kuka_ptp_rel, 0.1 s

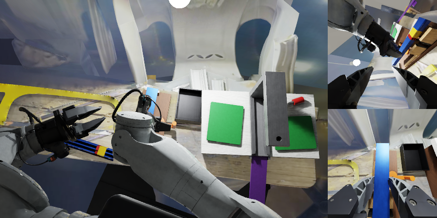R joints -71 -96 17 -72 76 23 -70, 299 157 76, 41 8 -91, 18 -98 0, 34. L joints 114 -42 -66 -62 77 -38 67, 251 270 153, 69 -72 -5, -20 -12 -97, 48. Camera 88 22 992, 27 10 -96, 35 -94 0

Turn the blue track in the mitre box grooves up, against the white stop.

R: PTP_REL {A1 -0.03, A2 0.02, A3 0.10, A4 -0.37, A5 0.04, A6 0.20, A7 -0.35}
R: GRIP(0.0)
L: PTP_REL {A1 -0.31, A2 -0.04, A3 0.15, A4 0.01, A5 0.27, A6 -0.06, A7 0.28}
L: GRIP(47.4)
